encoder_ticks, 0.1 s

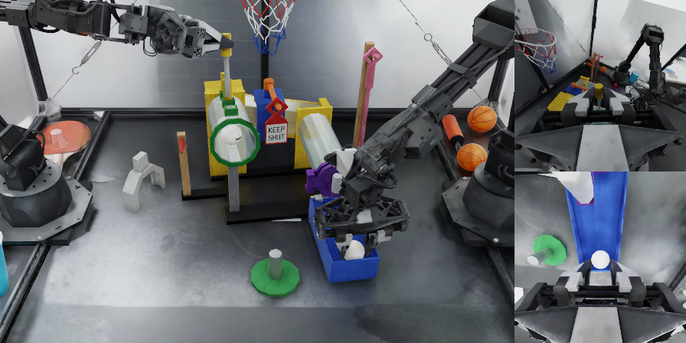R joints 30 9 25 -10 59 117, -148 -154 61, 14 1 -99, 15 -99 1, 38. L joints -10 -28 31 60 36 -77, 46 75 367, 37 -87 -32, -88 -45 19, 16. Camera -830 7 729, 81 1 -59, 1 -100 0
2388,2153,2334,1939,2722,3379,38,1938,1724,2400,2729,2452,1175,16

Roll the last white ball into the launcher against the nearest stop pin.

2396,2117,2272,1923,2812,3363,31,1938,1728,2396,2735,2449,1176,0
